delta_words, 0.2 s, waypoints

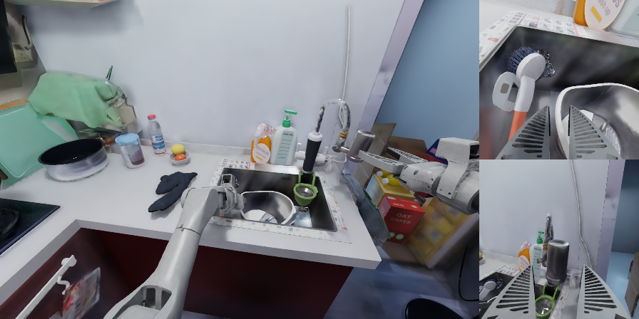R 412 290 495, -20 17 97, 98 0 20, 89. L 5 633 643, 24 68 69, 97 -17 -16, 35. Base. Camera 554, 1 54 84, 100 -1 0

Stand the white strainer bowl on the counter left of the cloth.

R right 2 down 2 near 14 tipnear 1 open 1 L right 4 down 6 tipnear 1 close 3 B500500500
